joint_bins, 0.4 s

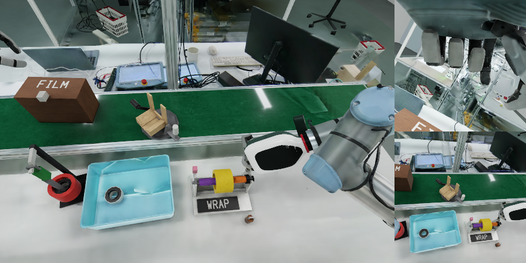R joints 58 -66 120 -221 -143 -182, 477 -204 225, 47 4 -88, -9 100 0, 5, tips 26 101 181, 27 123 183, 32 113 125, 3 132 142, -23 143 118. L joints -65 -116 -143 75 71 62, 589 485 491, 55 -67 -50, 78 63 0, 42, tips -21 89 196, -24 144 201, -19 114 125, -3 124 104, 16 127 84. Camera 154 25 818, 56 -4 -83, 1 -100 6

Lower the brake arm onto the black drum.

108 110 152 117 166 97 15 128 128 128 128 128 128 128 128 128 128 128 128 128 128 128 128 128 128 128 128 128 124 128 128 128 128 128 128 128 128 128 128 128 128 128 128 128
